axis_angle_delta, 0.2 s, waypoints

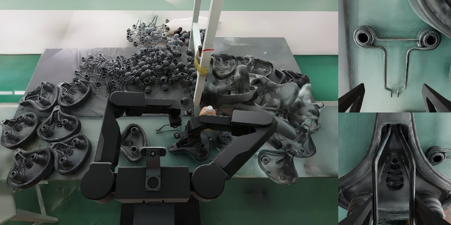R 298 -196 110, -2 -2 -100, 98 20 -2, 49. L 428 -98 88, 1 -1 -100, -99 -17 -1, 73. Camera -151 -47 1166, 51 -2 -86, -1 -100 1

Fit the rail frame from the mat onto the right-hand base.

right position: 0.1 0.3 0.0; rotation: -0.49 -0.24 0.84 0.8; gripper: 3.0
left position: 0.0 0.0 0.0; rotation: -0.09 -0.99 -0.08 0.1; gripper: 7.4
